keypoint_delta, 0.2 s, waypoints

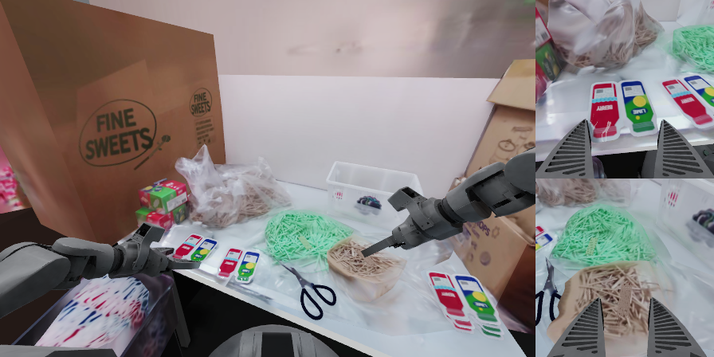R 329 473 493, -27 86 44, 87 2 48, 79. L -280 561 537, 35 66 66, 88 1 -47, 114. Base. Camera 587, 0 44 90, 100 0 0

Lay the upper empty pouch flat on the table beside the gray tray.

R487495508498502495504500502 L500508500486500508513500493 B500500500
